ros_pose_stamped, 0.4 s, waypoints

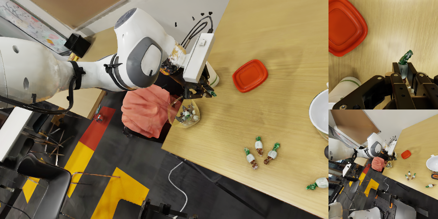R 578 -114 113, 0 -1 -100, -99 17 0, 16. Camera 229 -514 604, 37 71 -60, 26 -70 -67
pose: {position: {x: 0.5784, y: -0.1135, z: 0.1133}, orientation: {x: 0.645, y: -0.764, z: 0.005, w: 0.002}}
gripper: {position: 0.0162}

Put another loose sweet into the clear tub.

pose: {position: {x: 0.5628, y: -0.0196, z: 0.1277}, orientation: {x: 0.411, y: -0.912, z: -0.001, w: 0.001}}
gripper: {position: 0.0003}
